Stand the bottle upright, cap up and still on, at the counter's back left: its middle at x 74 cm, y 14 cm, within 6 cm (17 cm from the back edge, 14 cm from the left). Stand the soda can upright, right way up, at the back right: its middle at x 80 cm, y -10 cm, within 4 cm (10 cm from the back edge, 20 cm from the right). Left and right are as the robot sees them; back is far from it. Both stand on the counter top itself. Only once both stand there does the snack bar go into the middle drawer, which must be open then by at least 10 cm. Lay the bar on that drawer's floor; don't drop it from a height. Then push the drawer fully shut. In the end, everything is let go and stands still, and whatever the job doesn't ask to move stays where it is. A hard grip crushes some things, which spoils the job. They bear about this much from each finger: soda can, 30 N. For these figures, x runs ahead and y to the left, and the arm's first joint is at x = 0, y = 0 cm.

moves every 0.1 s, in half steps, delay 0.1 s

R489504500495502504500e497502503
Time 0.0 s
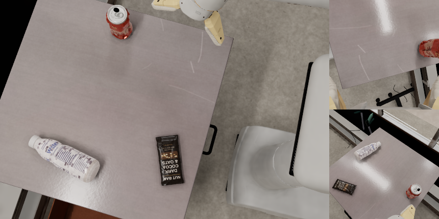C580 R508731342475596486586515452169e612690319

R463510503483510510500e486506514
R433518513466520518500e473514527
R410524532454528527500e465524540
R402522558447538530500e467532550
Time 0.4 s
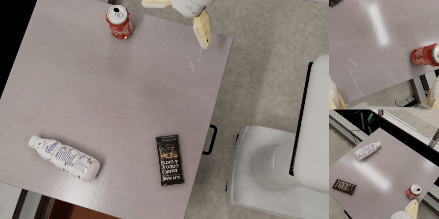C580 R497732342462588472580516442169e609692322

R410518581443544531500e471538555
R424516597449542529500e479540554
R450514597459538521500e487536547
R474512569474526511500e494526532
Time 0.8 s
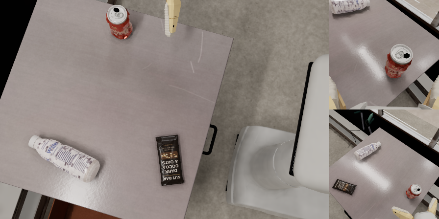C580 R479733356434563458557505418169e604698332

R492508532491510503500e498512513
R499502509
hold
hold
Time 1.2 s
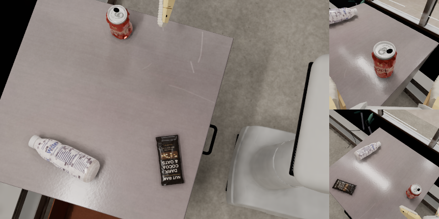C580 R477734362429558459550500414169e603701335

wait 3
R485518493500500500493
R469534484500500500493
R463544475500498500486
R465542474500498500486
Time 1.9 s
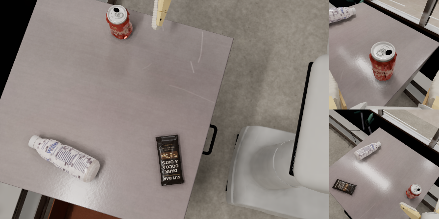C580 R472739360429557459550501414157e602702336

R472534482500500500486
R479528484499500498486
R485520488499500498486
R486516490500500500486
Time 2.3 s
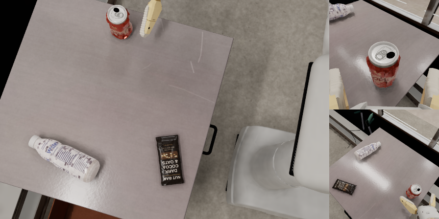C580 R468744357429557459550500414135e599703336

R486516490500500500486
R488518490500500500486
R488518490500500500486
R488516491500498500486
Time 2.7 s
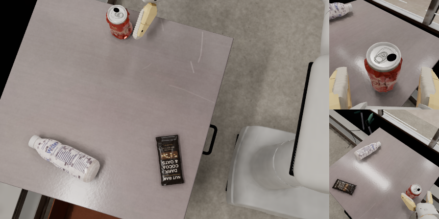C580 R465747356429557459550500413114e598703337

R488516491500498500486
R487516492500500500486
R488514491500500500486
R488514490499500498489
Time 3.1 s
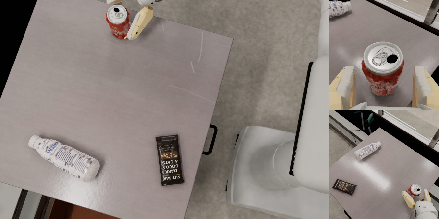C580 R463749355429557459550500414093e596704337

R493510492499500498486
R497506497500500500486
R500504500500500500486
R500504500500500500486
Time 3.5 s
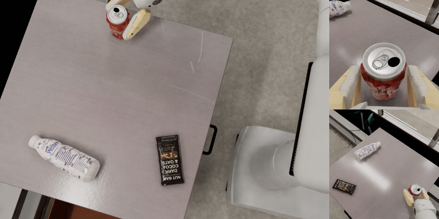C580 R462750354429557459550500414073e595704338

R500504500500500500486
R499504498500500500486
R500504500500500500487
R500504500500500500488
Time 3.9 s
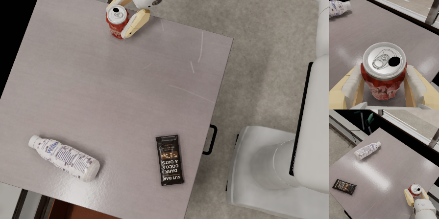C580 R462751354429557458550500414065e595704338

R502488499500500500493
R502472499502500499493
R500460500502500499493
R497452499
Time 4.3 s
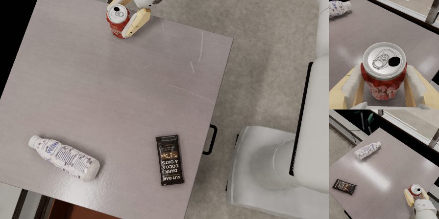C580 R462748354430558459550500414065e595704337

R497468499
R497482499
R497490499
R498490501
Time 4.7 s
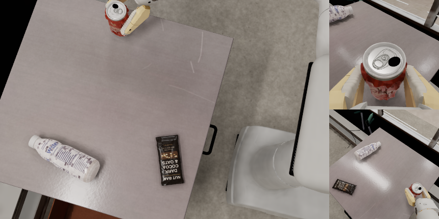C580 R462744353429557459551500414065e595703336

R500494500
hold
hold
hold
